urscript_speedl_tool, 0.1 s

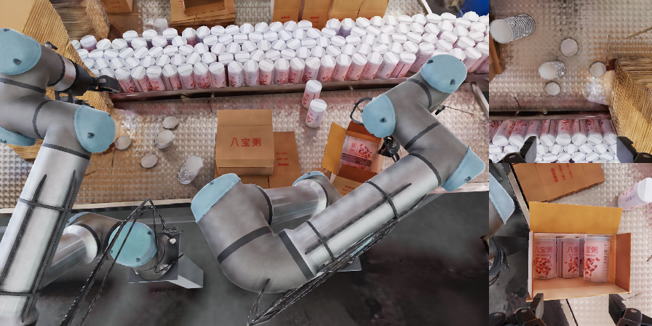R 391 714 445, 7 99 12, 33 -14 93, 76. L -413 597 542, -4 87 49, -100 -1 -5, 88. Camera 1020, -2 88 47, 100 2 0

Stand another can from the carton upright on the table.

speedl(in_tool([-0.002, 0.017, 0.032, -0.10, -0.02, -0.01]), a=5) # right
rq_move(35) # right
speedl(in_tool([0.000, 0.000, 0.000, 0.00, 0.00, 0.00]), a=5) # left
rq_move(0) # left
